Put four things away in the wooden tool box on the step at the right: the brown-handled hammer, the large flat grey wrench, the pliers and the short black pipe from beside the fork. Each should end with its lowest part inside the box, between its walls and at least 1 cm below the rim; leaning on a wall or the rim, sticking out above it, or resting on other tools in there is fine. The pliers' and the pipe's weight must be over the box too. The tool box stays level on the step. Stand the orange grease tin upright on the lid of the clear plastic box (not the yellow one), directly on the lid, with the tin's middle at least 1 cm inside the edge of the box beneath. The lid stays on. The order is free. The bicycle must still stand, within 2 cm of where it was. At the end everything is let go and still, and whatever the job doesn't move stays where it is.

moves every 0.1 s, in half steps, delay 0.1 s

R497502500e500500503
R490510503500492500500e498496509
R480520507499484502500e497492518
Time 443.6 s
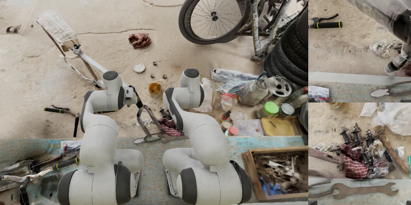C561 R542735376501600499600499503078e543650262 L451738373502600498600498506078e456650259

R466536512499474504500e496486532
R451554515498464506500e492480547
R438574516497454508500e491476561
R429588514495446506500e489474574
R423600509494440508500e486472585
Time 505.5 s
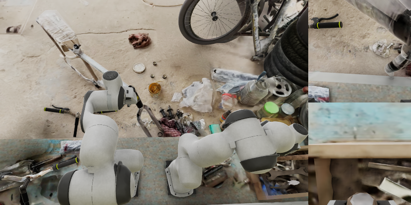C561 R673774311501598481600500506025e582654297 L451738373502600498600498506078e456650259

R504578501
R506578502
R509568504
R511560506
R511550506494502498490
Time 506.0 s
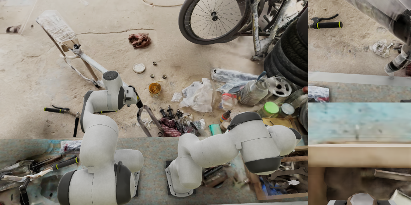C561 R672785310500598482600502507025e587657297 L451738373502600498600498506078e456650259

R514544505494502498490
R514538505494502498490
R516534505
R516530505
R518528503
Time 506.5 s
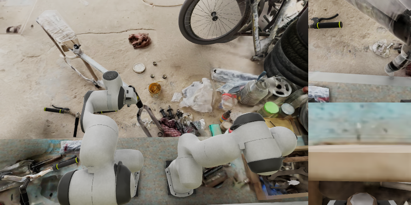C561 R672790310500598481600502507025e590659297 L451738373502600498600498506078e456650259

R518524503
R516520505
R516516505497502498520
R518514506497502498520
R516514505497502498520
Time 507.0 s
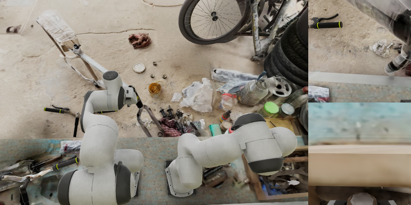C561 R672791310500598482600501507041e591660297 L451738373502600498600498506078e456650259

R512516504
R505522504
R500522503
R499520502
R494474511
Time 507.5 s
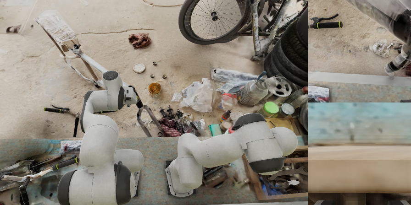C561 R674793311501598480600500506046e592660297 L451738373502600498600498506078e456650259

R490428520
R479392541
R461370558
R446366574
R431374581
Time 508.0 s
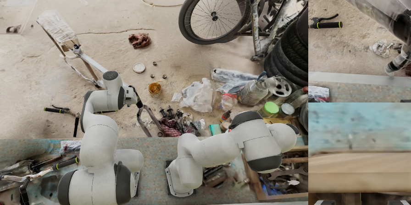C561 R674780319502598480600499506046e587657299 L451738373502600498600498506078e456650259

R435412556
R442448526
R454476501
R464490488501504506500
R468494489501504506500
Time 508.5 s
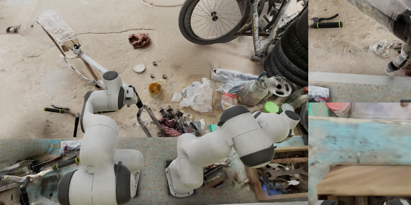C561 R669770327503598479600499507046e578652301 L451738373502600498600498506078e456650259

R473492489
R476490492
R484488495
R488490499
R494494501
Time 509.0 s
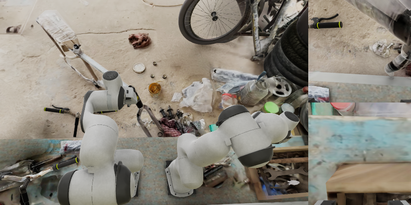C561 R666769325500598479600500504046e576651301 L451738373502600498600498506078e456650259

hold
hold
R504504501
R504504501
R506504502
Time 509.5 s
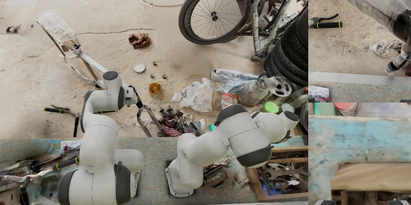C561 R665769325501598479600501506046e575650301 L451738373502600498600498506078e456650259

R505504504
R505504504
R505504504
R506504502
R506504502
R506502502
R506500502
R506500502
R504500501
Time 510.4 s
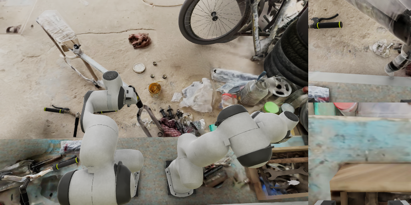C561 R666769326500598480600501506046e575651301 L451738373502600498600498506078e456650259

hold
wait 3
R492506517499494502500e502502504
R476530565501474506500e515508516
R443562635500446513500e531520536
R395600711503414520500e548534562
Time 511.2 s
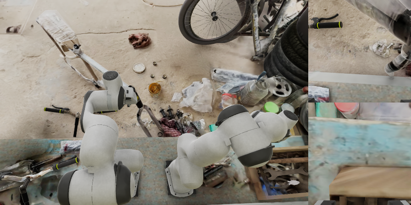C561 R663772332499598480599504515046e577652303 L451738373502600498600498506078e456650259

R409586677501428516500e542530554
R364608708503410520500e547540573
R307626728505386524500e546554595
R347600672505408519500e535544577
R275620694506390525500e530558603
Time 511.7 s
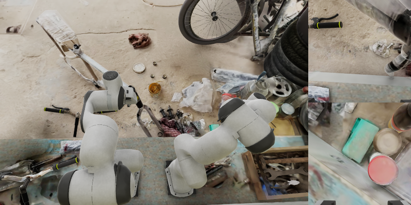C561 R635791373495598481573517567046e583658316 L451738373502600498600498506078e456650259

R345582621505422516500e518542572
R270600637509396524500e512558597
R334572590507424518500e508544569
R245590601509398527500e495560599
R314566567508426519500e494546574
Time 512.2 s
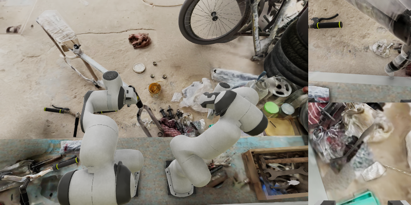C561 R595806397491598480523522595046e585667332 L451738373502600498600498506078e456650259

R233578564511404528500e481562598
R311558537509430522500e484548571
R246566523510412530500e468562589
R211566497509402534500e455570596
R276552491509422527500e463558575
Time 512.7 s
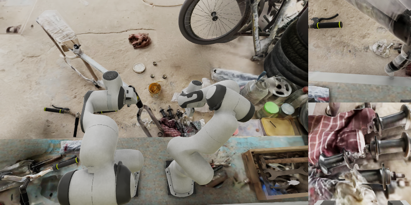C561 R550817405484596477468517593046e580676347 L451738373502600498600498506078e456650259

R272548473508426529500e456560575
R309538463508434526500e460554560
R357530467509446522500e471544545
R411522478506466515500e483532530
R462516491505482506500
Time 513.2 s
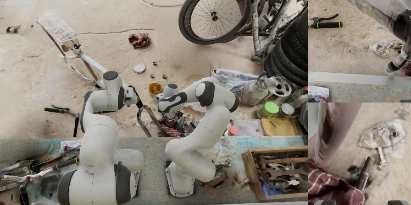C561 R512823399479594472434507574046e573684358 L451738373502600498600498506078e456650259

R493510500505490504500
R504508501506494502500
R504506498504494501500
R504508495504496501500
R502506494
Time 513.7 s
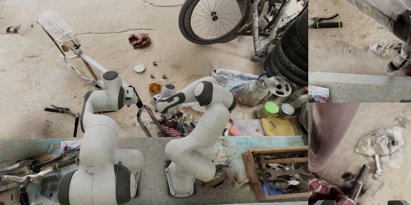C561 R512823400479594473431506572046e572686360 L451738373502600498600498506078e456650259

R499506494
R499502494
R499500494
R499498494
R501498496
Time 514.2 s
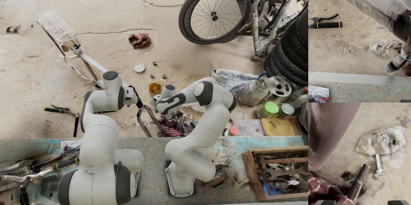C561 R511824399478594473430504572046e573686360 L451738373502600498600498506078e456650259

R502496497
R503496500
R503496500
R503496500
R502496501
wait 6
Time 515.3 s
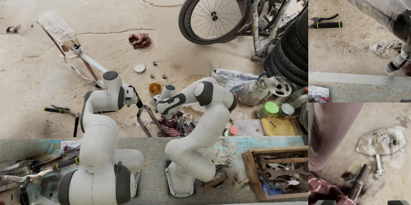C561 R512824399478594474430504572046e572686360 L451738373502600498600498506078e456650259

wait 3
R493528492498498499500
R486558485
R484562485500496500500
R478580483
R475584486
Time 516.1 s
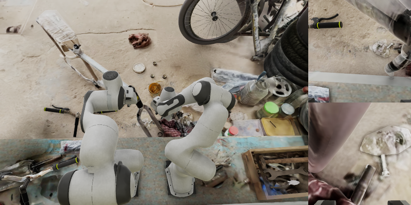C561 R511829396480594473429505570046e570688362 L451738373502600498600498506078e456650259

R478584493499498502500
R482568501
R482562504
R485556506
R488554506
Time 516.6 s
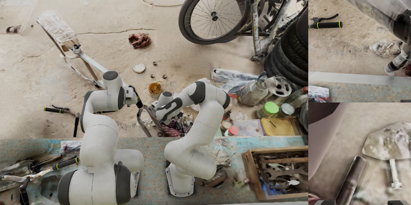C561 R509838393480594472428506569046e568695366 L451738373502600498600498506078e456650259

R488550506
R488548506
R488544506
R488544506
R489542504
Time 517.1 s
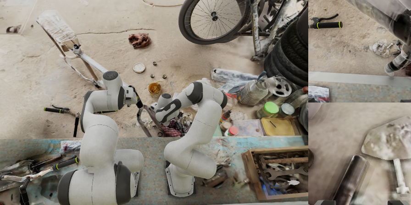C561 R508842392480594472428506569046e566699368 L451738373502600498600498506078e456650259

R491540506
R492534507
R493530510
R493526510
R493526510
